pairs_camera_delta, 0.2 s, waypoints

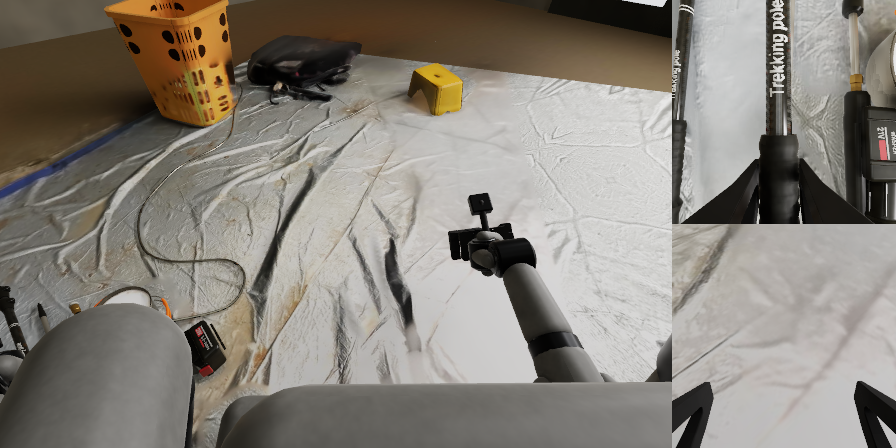R 335 34 810, 12 -10 99, 98 -15 -14, 89. L -533 287 589, -37 35 86, 70 -51 51, 24. Base. Camera 738, 0 -70 -72

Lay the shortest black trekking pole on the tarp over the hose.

R: position x=+0 y=+0 z=+0 rotation rx=+0.0 ry=+0.0 rz=+0.0 | L: position x=+44 y=-29 z=+28 rotation rx=+0.2 ry=+2.2 rz=+2.2 grip=-24
